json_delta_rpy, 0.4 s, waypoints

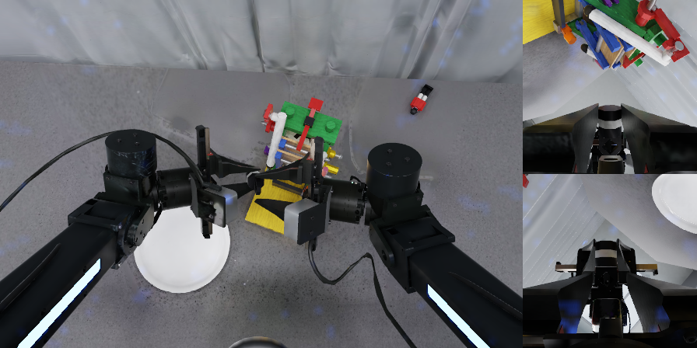R 386 -6 229, 23 94 -26, -78 2 -63, 39. L 413 11 203, 22 -92 -33, 77 -4 63, 24. Camera 235 0 768, 31 -1 -95, -2 -100 0

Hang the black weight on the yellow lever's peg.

{"right": {"position": {"x": 7.0, "y": 10.3, "z": -1.5}, "rotation": {"roll": -0.2, "pitch": -0.6, "yaw": -0.8}, "grip": 0.48}, "left": {"position": {"x": 0.0, "y": 0.0, "z": -0.1}, "grip": 0.00}}
